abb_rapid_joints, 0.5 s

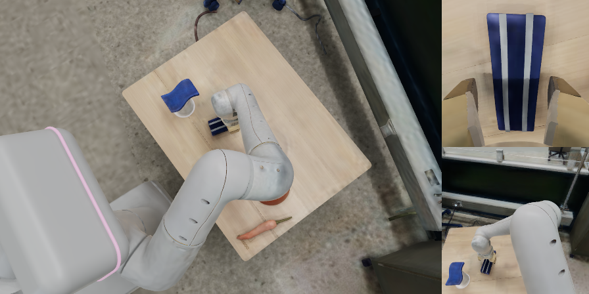R joints 24 46 39 96 143 -49 -89, 510 156 30, 0 0 -100, -22 -98 0, 81. Camera 294 -117 1394, 10 15 -98, 84 -55 0
MoveAbsJ [23.6,46.2,39.3,96.5,143.1,-49.2,-88.9], vmax, fine, tool0;
g_MoveTo 80.5;

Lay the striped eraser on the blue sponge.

MoveAbsJ [23.9,47.6,38.9,96.8,141.8,-48.0,-88.0], vmax, fine, tool0;
g_MoveTo 26.5;
